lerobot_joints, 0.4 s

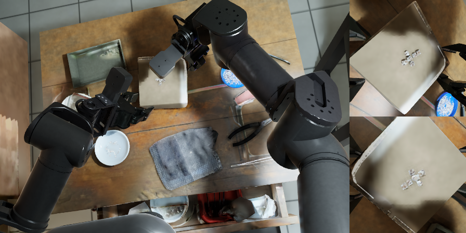R joints -53 -11 63 -42 30 -13 65, 556 -59 45, 7 26 -96, 80 56 20, 51. L joints -16 26 -35 -104 14 66 -26, 450 77 41, 31 -48 -82, -76 -64 8, 55. Camera 162 -133 991, 24 13 -96, -14 -98 -16
{"right_j1.pos": -52.6, "right_j2.pos": -11.3, "right_j3.pos": 62.6, "right_j4.pos": -42.1, "right_j5.pos": 30.1, "right_j6.pos": -12.9, "right_j7.pos": 64.5, "right_grip.pos": 47, "left_j1.pos": -16.2, "left_j2.pos": 26.1, "left_j3.pos": -35.0, "left_j4.pos": -103.5, "left_j5.pos": 14.4, "left_j6.pos": 66.2, "left_j7.pos": -25.7, "left_grip.pos": 51}

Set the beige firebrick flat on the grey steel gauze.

{"right_j1.pos": -51.9, "right_j2.pos": -11.7, "right_j3.pos": 61.9, "right_j4.pos": -45.1, "right_j5.pos": 29.4, "right_j6.pos": -12.0, "right_j7.pos": 65.2, "right_grip.pos": 37, "left_j1.pos": -16.9, "left_j2.pos": 26.0, "left_j3.pos": -34.7, "left_j4.pos": -104.4, "left_j5.pos": 14.8, "left_j6.pos": 66.1, "left_j7.pos": -26.2, "left_grip.pos": 40}
